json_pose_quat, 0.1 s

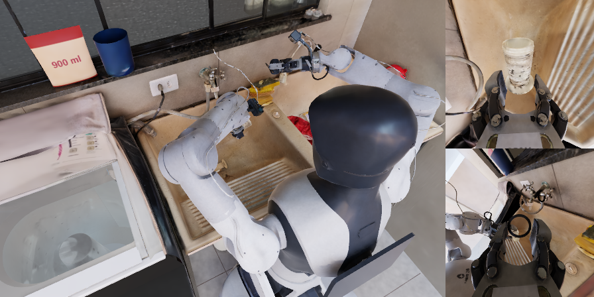R 545 -154 569, 46 87 -14, 66 -45 -60, 47. L 458 41 387, 37 -27 -89, -93 -13 -34, 60. Camera -223 436 1261, 56 -28 -78, -44 -90 0
{"right": {"position": [0.545, -0.154, 0.569], "rotation": [0.500, -0.738, -0.160, -0.423], "gripper": 0.047}, "left": {"position": [0.458, 0.041, 0.387], "rotation": [0.025, -0.716, 0.658, -0.233], "gripper": 0.060}}

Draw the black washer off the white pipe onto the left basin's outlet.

{"right": {"rotation": [0.500, -0.738, -0.159, -0.423], "gripper": 0.036}, "left": {"position": [0.451, -0.031, 0.377], "rotation": [-0.062, -0.732, 0.612, -0.293], "gripper": 0.019}}
